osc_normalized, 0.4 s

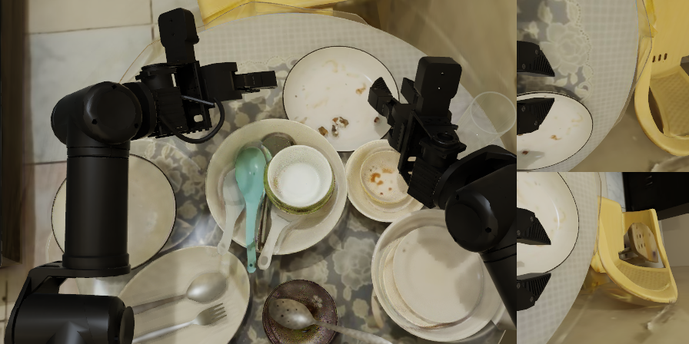R 654 -140 89, 75 16 -64, 15 -99 -8, 36. L 639 77 80, 48 -46 -75, 4 -84 54, 27. Camera 203 25 954, 30 4 -95, 13 -99 0

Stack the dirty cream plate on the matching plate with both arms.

[0.006, -0.065, -0.038, 0.000, 0.002, -0.054, 0.32, 0.017, -0.049, -0.048, -0.038, 0.021, 0.019, 0.52]
